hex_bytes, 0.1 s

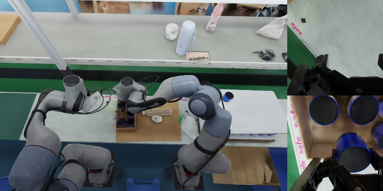R -154 1092 490, -19 98 -1, 3 0 -100, 60. L -384 935 433, -18 98 10, -52 0 -86, 88. Camera 1218, 1 88 47, 100 -1 0

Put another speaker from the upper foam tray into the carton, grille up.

815849893800800800C68800800800800800800014
